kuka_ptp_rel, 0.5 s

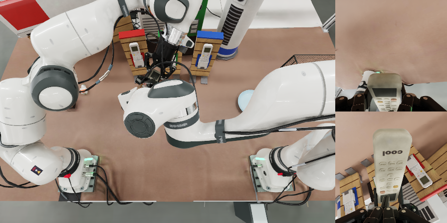R joints 51 14 30 -99 -60 108 -47, 296 86 374, 76 2 -65, 31 87 39, 0. L joints -33 41 -34 -55 11 55 -39, 326 90 341, -44 41 -80, -46 -87 -19, 47. Camera -53 22 929, 36 1 -93, 0 -100 -1

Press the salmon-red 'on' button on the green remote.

R: PTP_REL {A1 -0.02, A2 0.36, A3 -0.03, A4 -0.11, A5 -0.25, A6 0.21, A7 0.38}
L: PTP_REL {A1 0.00, A2 -0.16, A3 0.05, A4 -0.36, A5 0.00, A6 0.00, A7 0.00}
L: GRIP(7.4)
